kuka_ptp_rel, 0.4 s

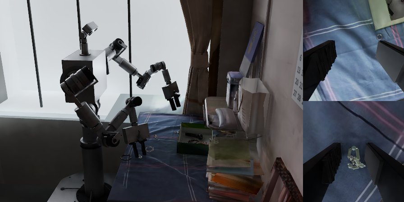R joints 129 -100 -113 -94 -2 123 97, 283 -201 25, 22 -28 -93, -79 -61 0, 38. L joints 43 76 -58 -101 -36 100 -44, 465 250 143, 32 -13 -94, -35 -94 1, 64. Camera 512 -1773 921, -10 93 -34, 99 11 0

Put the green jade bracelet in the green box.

R: PTP_REL {A1 -0.13, A2 0.05, A3 -0.42, A4 0.80, A5 0.27, A6 -0.95, A7 0.41}
R: GRIP(38.5)
